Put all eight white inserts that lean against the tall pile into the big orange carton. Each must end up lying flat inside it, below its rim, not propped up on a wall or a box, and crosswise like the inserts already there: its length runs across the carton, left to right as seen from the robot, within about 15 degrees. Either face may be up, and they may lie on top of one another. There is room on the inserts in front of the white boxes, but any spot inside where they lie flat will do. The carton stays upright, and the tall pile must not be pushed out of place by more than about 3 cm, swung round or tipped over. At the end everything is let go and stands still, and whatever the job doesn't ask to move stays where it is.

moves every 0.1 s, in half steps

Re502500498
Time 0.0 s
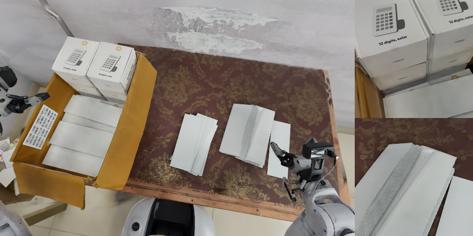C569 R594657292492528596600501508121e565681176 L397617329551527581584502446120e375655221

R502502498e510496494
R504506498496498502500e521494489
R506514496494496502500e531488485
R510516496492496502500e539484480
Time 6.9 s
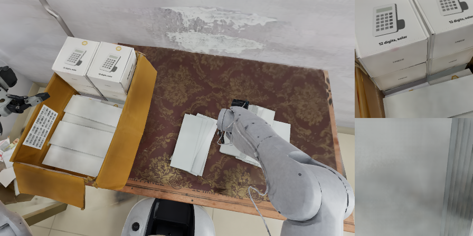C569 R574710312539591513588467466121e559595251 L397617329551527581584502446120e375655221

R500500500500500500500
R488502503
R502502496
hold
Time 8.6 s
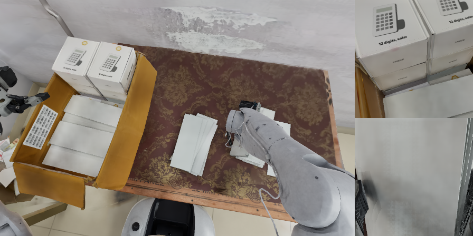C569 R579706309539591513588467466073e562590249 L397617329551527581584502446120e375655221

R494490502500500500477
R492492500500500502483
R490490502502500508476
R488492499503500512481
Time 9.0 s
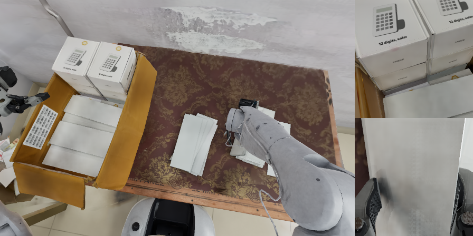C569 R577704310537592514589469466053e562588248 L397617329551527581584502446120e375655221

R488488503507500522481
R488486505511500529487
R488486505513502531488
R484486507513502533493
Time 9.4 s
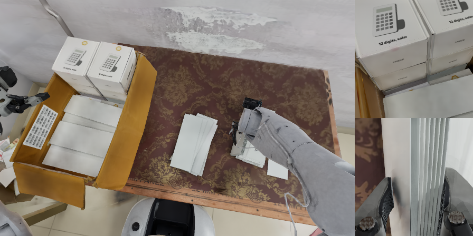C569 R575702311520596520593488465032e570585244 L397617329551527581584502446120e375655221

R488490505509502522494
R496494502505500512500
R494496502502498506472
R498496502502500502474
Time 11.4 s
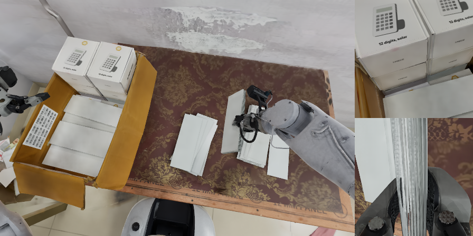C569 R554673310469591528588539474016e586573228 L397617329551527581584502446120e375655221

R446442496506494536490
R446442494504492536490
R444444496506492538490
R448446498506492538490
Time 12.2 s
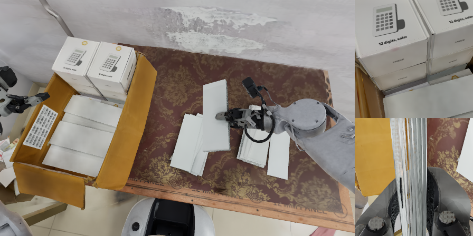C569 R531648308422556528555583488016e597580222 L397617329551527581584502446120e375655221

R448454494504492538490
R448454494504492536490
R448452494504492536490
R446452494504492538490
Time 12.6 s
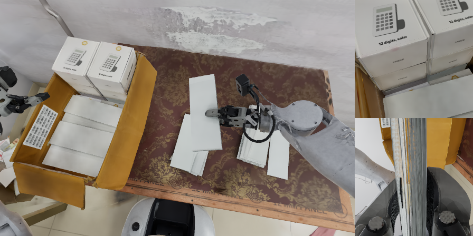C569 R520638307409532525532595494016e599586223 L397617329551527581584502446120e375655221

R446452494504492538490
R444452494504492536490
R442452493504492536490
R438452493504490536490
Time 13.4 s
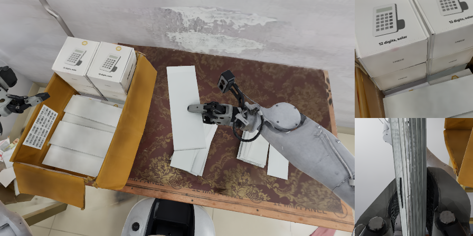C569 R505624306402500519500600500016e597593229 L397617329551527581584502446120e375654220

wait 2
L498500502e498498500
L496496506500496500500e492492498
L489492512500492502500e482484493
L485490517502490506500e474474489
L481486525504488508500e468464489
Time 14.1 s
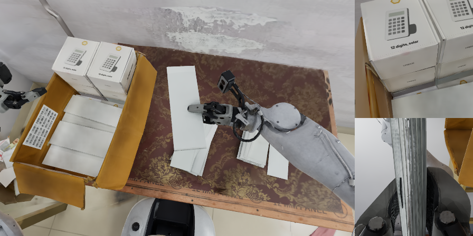C569 R505624306402499519499600500016e598593229 L394615332546526585587505451120e371650219

L477484531504486508500e463454486
L474480537506484510500e461444486
L474476543509482514500e458436488
L478472547513482519500e460426490
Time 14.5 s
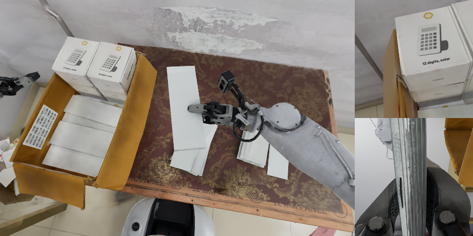C569 R505624306402499519499600500016e598593229 L389608340533522592592515464120e364639217

L484468549515482523500e462418494
L492462552519484527500e468410501
L504456552525488531500e474404507
L522456551528494535500e481400513
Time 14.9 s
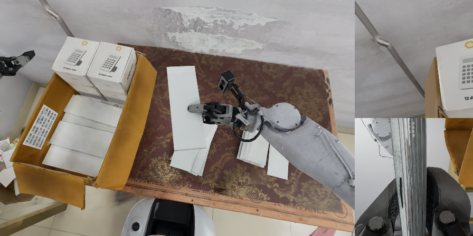C569 R505624306402499519499600500016e598593229 L388597351519509598590538479120e358620218

L544458548530500539500e491398522
L566460543532506543500e501400532
L593466534534512546500e510402540
L619478523536522546500e520408547
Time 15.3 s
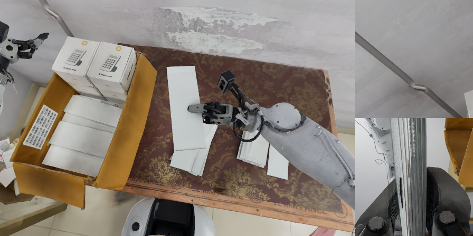C569 R505624306402499519499600500016e598593229 L400587358523492597576564488120e357603223

L642494510536530546500e530410553
L656514497532536545500e539418558
L671534478530544545500e547428562
L674554460528548543500e553440562
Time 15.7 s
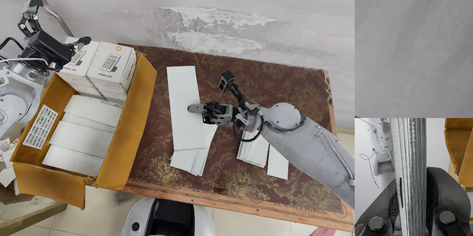C569 R505624306402499519499600500016e598593229 L438587355556478580545589493120e366585235

L669572441526552541500e557450563
L657584425522554537500e559460561
L640594414517554533500e560470557
L622598405515554531500e560478553
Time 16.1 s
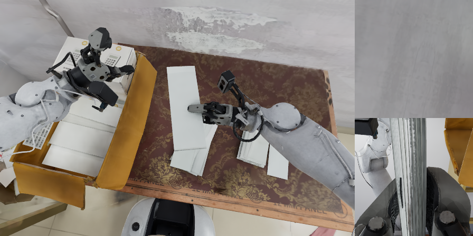C569 R505624306402499519499600500016e598593229 L466600340584483551522598496120e377577246

L600596402511550527500e556484547
L578588407509544522500e550490540
L560578415507540518500e545494534
L543564430503532514500e537498528
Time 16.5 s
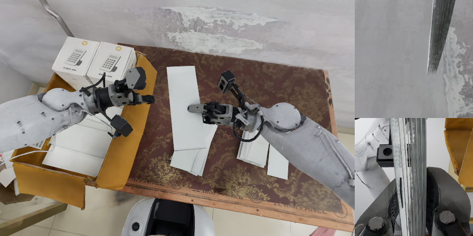C569 R505624306402499519499600500016e598593229 L485618319599496517504600500120e387574255

L526548449502524510500e527500519
L513528471502514506500e516500511
L504512490e506500504
hold
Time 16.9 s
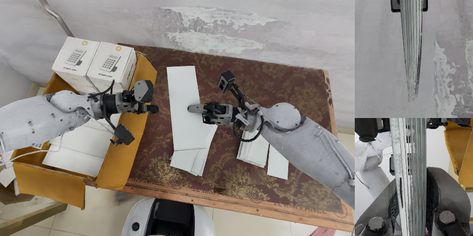C569 R505624306402499519499600500016e598593229 L488623313600500508500600501120e390574257

hold
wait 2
L524502501500500500460
L544502504500500500460
L548498502500502500460
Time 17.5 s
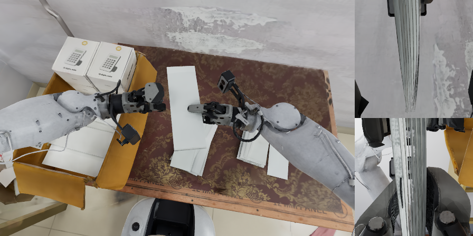C569 R505624306402499519499600500016e598593229 L492624314600500508500600501088e393574259

L526498501500500500463
L520498501500500500467e496514506
L524500501500500500481e496516508
L524496503498500498493
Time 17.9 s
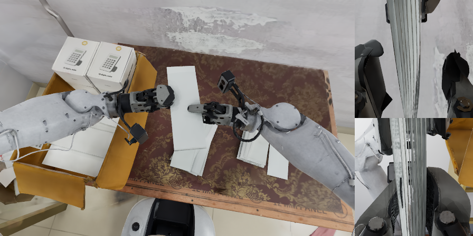C569 R505624306402499519499600500016e598593229 L498624314600501508499600501044e395576261

L518498503
L516498501
L516498501
L516498501
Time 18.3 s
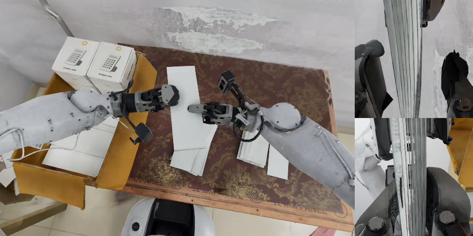C569 R505624306402499519499600500016e598593229 L501624314600501508499600500043e397576262

L514498503e498514506
L510498502e492516504
L504496502500500498460
L502498502500500498460
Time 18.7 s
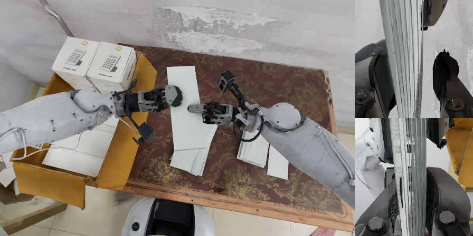C569 R505624306402500519499600500016e598593229 L503624314600500508500600500023e396578262

L500498502500500498471
L500500500500500500485
L500500500500498500485
L500500500500498500485
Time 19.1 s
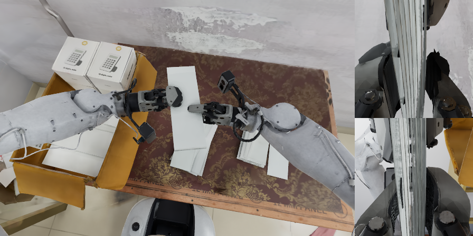C569 R505625306402499519499600500016e598594229 L503623314600500508500600501015e396578262

hold
hold
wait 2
R500500500500500500533
R500500500500500500534
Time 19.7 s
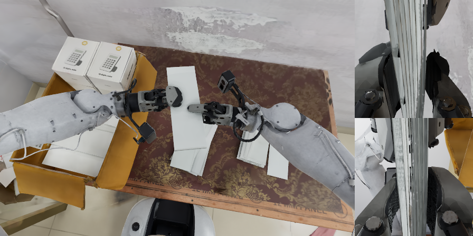C569 R505624306402499519499600500031e598594229 L503624315600500508500600500015e396578262

R500500500500500500527
R500502500500500500508
R500502500
R500500500
hold
R524500495 L472498497496494504490
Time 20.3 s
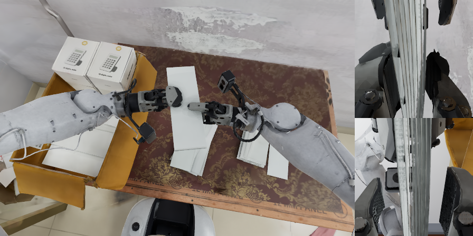C569 R505624306402499519499600500048e598594229 L503624315600500508500600500015e396578262

R548500490 L444498494492486510490
R575502489 L412496492487476513490
R589502488 L398494488485472515490
R580502492 L395492485485470515490
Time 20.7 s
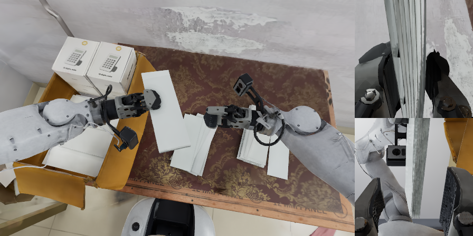C569 R518624303402499518499600500048e603595223 L487625313597511523491599490015e384572250

R566500493 L397492485485470515490
R544500494 L399492486485470515490
R534500498 L401494486485470515490
R518502499 L402496488487470515490
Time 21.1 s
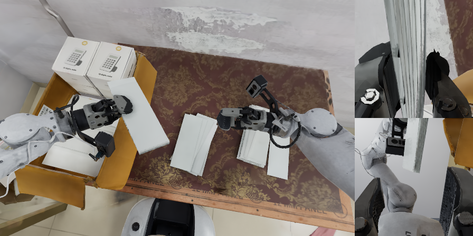C569 R528624301402499518499600500048e606596219 L464625310586529543481595474015e372567226

R510502500 L402496490487470515490
L404500490485468517490
L406502490485468517490
L408506488485470517490
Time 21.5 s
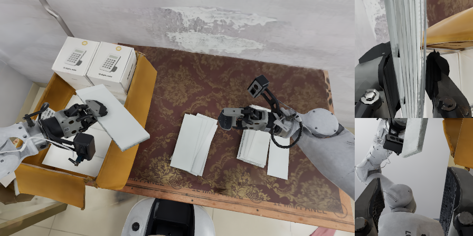C569 R528624301402499519499600500048e606596219 L445627308570544556478588458015e375558210

L408510490485470517490
L410512490485468517490
L414514488485468519490
L418516488485470519490
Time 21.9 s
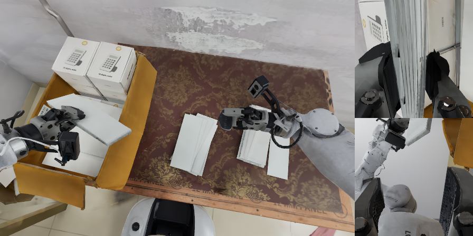C569 R529624301402499519499600500048e606596219 L429629306553557563478581445015e382551200

L420518490483470517490
L424522491483470517490
L428524491485470517490
L440526491485474515490
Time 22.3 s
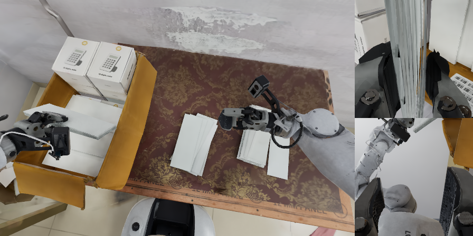C569 R529624301402499519499600500048e606596219 L412634304528571564483570430015e391545197

L452524492487480513490
L468518495492486510490
L480512497494490506490
L490506498496494504490
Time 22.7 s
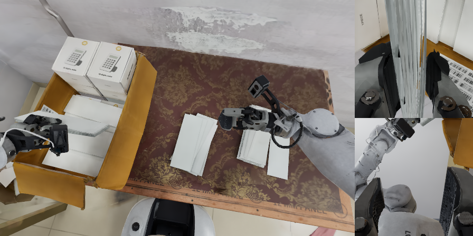C569 R529624301402499519499600500048e606596219 L405638303517576562486564425015e394543199

hold
hold
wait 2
L502530500
L502560500
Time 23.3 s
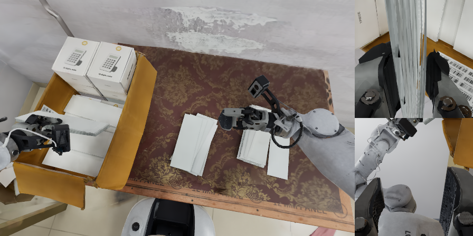C569 R529624301402499519499600500048e606596219 L405641304516576563486565425015e394544201

L502574496
L500574496
L500574496
L500570494
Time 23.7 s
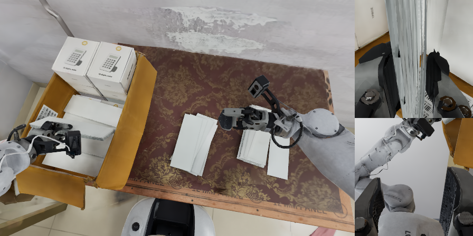C569 R529624301402499519499600500048e606596219 L405653304516576563485565425015e389546211

L500546494
L500538496
L498536500
L500534498
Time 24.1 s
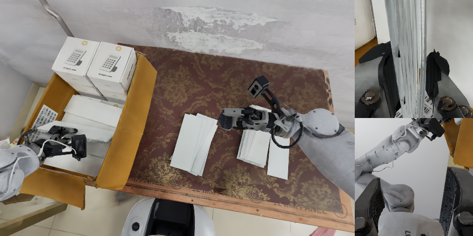C569 R529624301402499519499600500048e606596219 L405663303516577562486564424015e385550218

L500526500
L500522502
L500518502
L500514502
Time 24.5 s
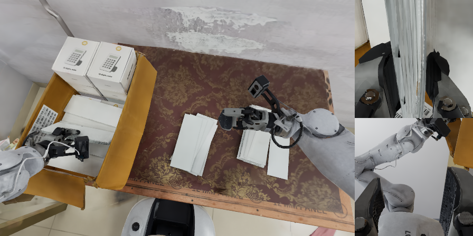C569 R529624301402499519499600500048e606596219 L405667303516577562486564424015e384552221

L500514502
L500514502
L500514500
L500506502
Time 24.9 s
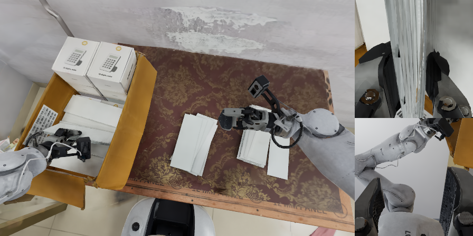C569 R529624301402499519499600500048e606596219 L405670303517577562486564424015e383554223

L498502502
hold
hold
L498502500500500500518
L498502500500500500518
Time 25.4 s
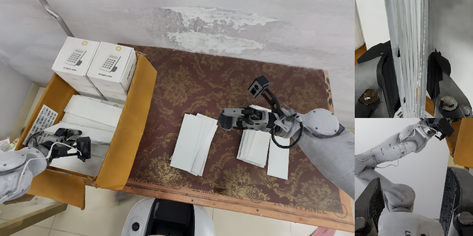C569 R529624301402499519499600500048e606596219 L405670303517577562486564425017e383554224

L500500500500500500514
hold
hold
hold
